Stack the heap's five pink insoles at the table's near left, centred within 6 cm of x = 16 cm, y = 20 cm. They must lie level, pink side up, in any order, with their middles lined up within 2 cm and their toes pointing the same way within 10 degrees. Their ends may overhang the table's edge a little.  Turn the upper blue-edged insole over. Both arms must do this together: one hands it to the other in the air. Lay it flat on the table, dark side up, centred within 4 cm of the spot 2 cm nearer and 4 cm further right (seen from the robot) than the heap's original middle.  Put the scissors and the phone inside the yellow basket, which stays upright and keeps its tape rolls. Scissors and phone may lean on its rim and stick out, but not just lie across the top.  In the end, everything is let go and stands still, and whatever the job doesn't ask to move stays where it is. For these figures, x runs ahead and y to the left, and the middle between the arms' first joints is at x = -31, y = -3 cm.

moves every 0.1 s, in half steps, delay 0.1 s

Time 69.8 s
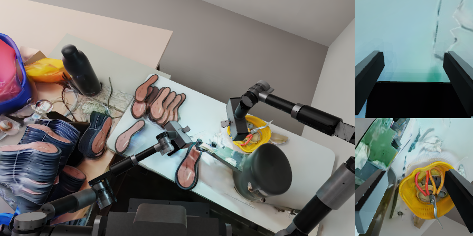C567 R564760347500600501489499599044e624643296 L525835369548581534558500419046e417788292

L490514493e482504501
L479502485500498502500
L463502478494490506500
L450502473490482509500
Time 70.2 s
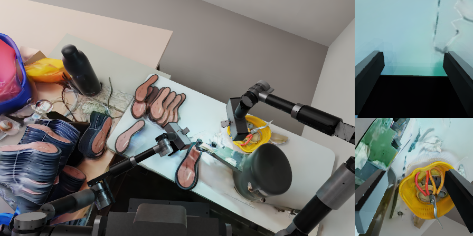C567 R564760347500600501489499599044e624643296 L521836367545582534560500420046e415789291

L452500467491488511500
L455502459491496511500
L459500456494498508500
L461500454496500506500
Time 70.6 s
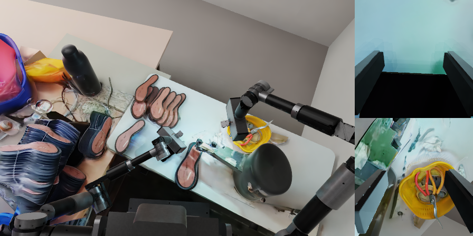C567 R564760347500600501489499599044e624643296 L511836359537587532566500425046e411792286

L461502450
L461504448e471528446
L461504448e474530437
L465502448500498498500
